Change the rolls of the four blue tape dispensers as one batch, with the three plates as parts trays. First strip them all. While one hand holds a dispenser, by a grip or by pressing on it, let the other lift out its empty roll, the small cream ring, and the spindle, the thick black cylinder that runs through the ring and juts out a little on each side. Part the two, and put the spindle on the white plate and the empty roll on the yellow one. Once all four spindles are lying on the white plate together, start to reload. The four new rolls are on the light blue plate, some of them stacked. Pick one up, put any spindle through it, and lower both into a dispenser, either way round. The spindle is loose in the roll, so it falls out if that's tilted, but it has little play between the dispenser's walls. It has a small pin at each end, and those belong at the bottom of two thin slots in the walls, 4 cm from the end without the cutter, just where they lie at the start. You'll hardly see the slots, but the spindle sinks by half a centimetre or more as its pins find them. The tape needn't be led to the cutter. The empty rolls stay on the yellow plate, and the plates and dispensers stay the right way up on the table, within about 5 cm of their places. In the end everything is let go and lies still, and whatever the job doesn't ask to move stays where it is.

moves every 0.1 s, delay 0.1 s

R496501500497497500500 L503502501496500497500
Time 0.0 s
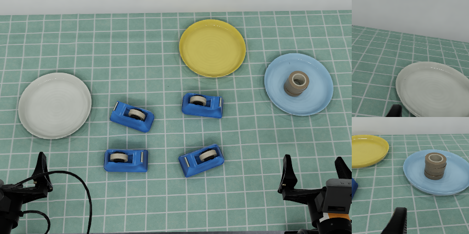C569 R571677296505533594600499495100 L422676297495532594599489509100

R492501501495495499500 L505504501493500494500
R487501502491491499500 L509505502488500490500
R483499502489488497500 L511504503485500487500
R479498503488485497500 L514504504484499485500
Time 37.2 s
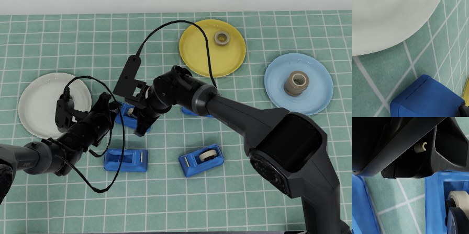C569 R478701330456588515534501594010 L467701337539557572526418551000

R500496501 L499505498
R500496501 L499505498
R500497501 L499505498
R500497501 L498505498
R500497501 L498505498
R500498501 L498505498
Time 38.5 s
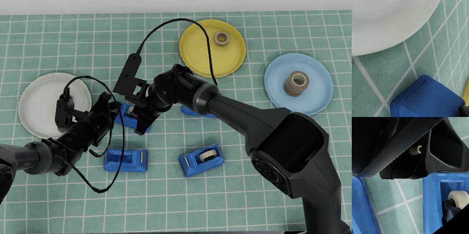C569 R478699331455588515534501594011 L467701337539557573525418551000

R502496500 L498505498
R502494498 L499505498
R502491498 L499505498
R503491498 L498505498
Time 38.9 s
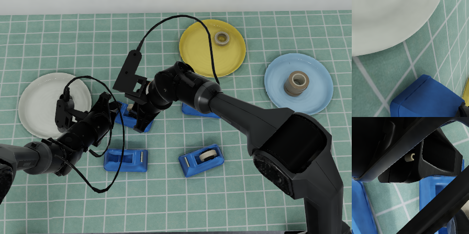C569 R478696332454587516534501594011 L467701337539557573525418551000

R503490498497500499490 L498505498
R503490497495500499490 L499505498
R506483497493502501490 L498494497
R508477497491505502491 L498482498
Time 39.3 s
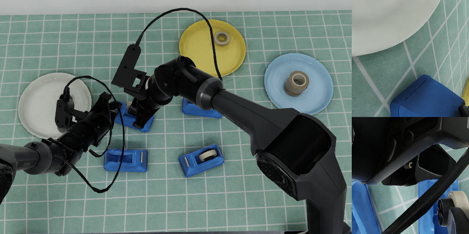C569 R478691332454588514534502594000 L467701337539557572526418551000

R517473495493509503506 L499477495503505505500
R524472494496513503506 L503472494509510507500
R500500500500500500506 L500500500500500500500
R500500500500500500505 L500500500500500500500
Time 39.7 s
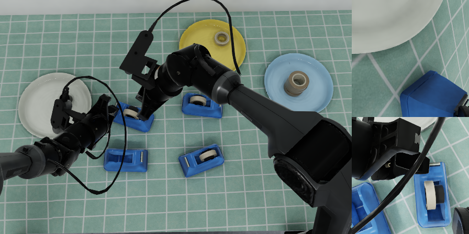C569 R482681332451586517543507590001 L466701333536564568535423554000

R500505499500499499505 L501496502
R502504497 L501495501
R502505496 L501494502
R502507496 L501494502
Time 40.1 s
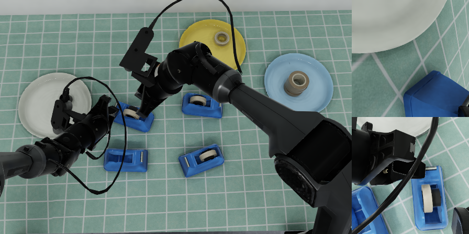C569 R481681333451585517541506591002 L466701334536564568533423555000

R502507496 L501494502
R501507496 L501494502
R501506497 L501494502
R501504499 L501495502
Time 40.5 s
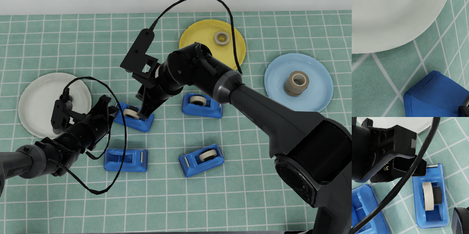C569 R482682333451586516542507591002 L466701333536564568533423555000

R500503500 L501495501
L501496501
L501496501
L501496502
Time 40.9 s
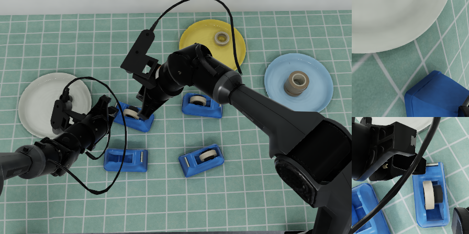C569 R482682332452586516542507591002 L465701333536564568533423555000

L501497501
R500505493501496498520 L501497502
R500510487502492497520 L501497502
R499516483502489496509 L501497502
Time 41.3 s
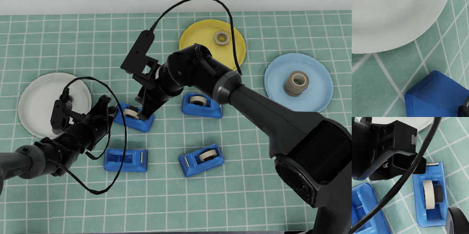C569 R482683331452587515540506591021 L465701333536564568533423555000

R498516484503487496500 L501497501
R497514488503488496500 L501497501
R497512491502490497500 L502497501
R498512492502492497500 L501498501
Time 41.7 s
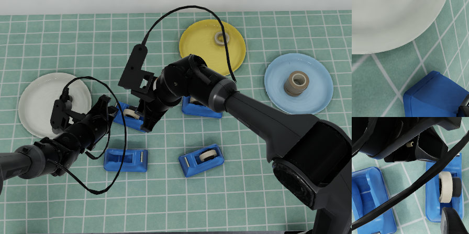C569 R481688327454588512529502596022 L465701334536564568533423555000

R498511495501496498500
R497510498
R496510500500500499500
R495510501
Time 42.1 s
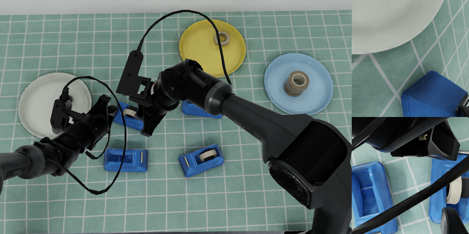C569 R481691326455588511526501597022 L465701334536563568533423554000

R495508501500501500500
R496504501
R497501500
hold
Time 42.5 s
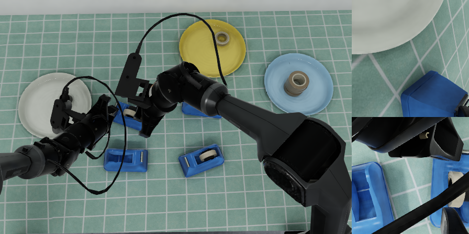C569 R480693327455589512526501596022 L465701334536563568533423554000

hold
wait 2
R495506502500502500500 L503495503501499498500
R492511506500504500500 L505490507501498496500
R490514508500505500500 L505495509502498495500
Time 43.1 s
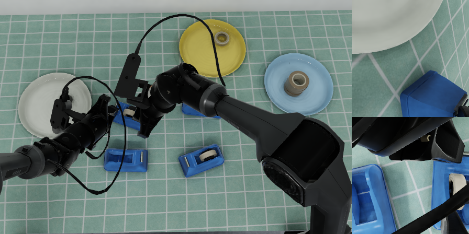C569 R479695327456589512528501596022 L466700334537562569532422554000

R489513508500505501500 L505502510502497495500
R490511507501504501500 L503511507501498496500
R491509505501503501500 L501516504
R493504504 L500513502
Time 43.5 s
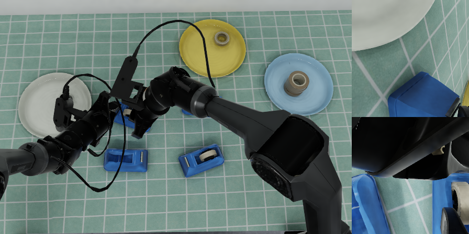C569 R476700328456589514533501594022 L467701336539559571527419553000

R496500504 L499508500
R497498503 L499507499
R497499503501501501491 L498507498
R496501503501501501491 L498507498
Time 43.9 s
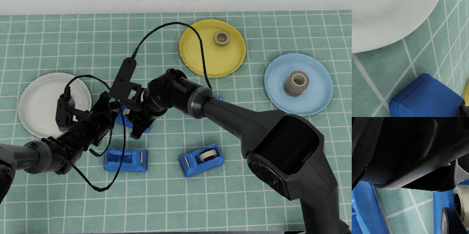C569 R476701328456589514534501594018 L468701337539558572526418552000

R497501503 L498507498
R497500502 L498506498
R498500501500499501493 L498506497
R498500501500500501493 L498506497
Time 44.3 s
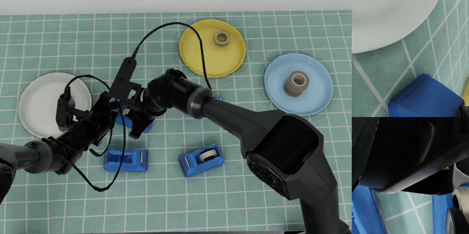C569 R475701329456589515534501594011 L468701337539557572525418551000

R498500501 L498506498
R498500501 L498506498
R498500501 L499505498
R500498501 L499505497
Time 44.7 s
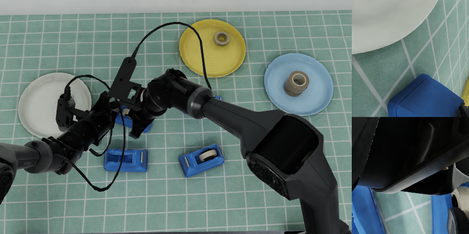C569 R475701329456589515534501594010 L468701337539557572525418551000

R501495502 L499505497
R501495502 L498504498
R501496503 L498504498
R502496504 L499503498
R502496506 L499503498
R503495508 L499503498
R502495507 L499503499
R502496506 L499503499
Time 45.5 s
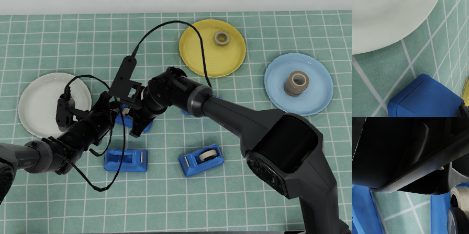C569 R476701330456589514534502594010 L468701337539557572525418551000

R502496504 L499503499
R501496504 L499503499
R501496504 L499502498
R501496504 L500502498
R501496503 L500503499
R501497502 L499502499
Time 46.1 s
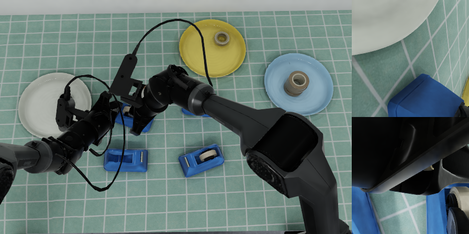C569 R476700331456589515534501594010 L468701337539557572525418551000

R500498500 L499502499
R500498500 L499502499
R500498500 L499502499
L499502499
L500502499
L500502499
L499502499
L499502499
R501498502 L499502499
R502497503 L499502499
R502497503 L499502499
